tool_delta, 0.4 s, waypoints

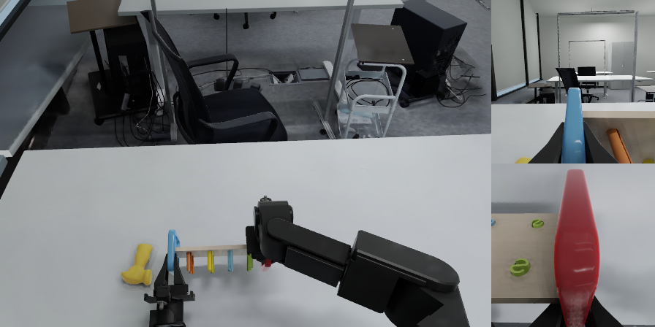R 57 776 429, -2 100 -1, 100 2 6, 15. L -162 767 423, -6 -29 95, 100 0 7, 15. Camera 910, 1 73 69, 100 -1 0

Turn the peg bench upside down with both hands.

R506497493498493499485 L497497505501503500498
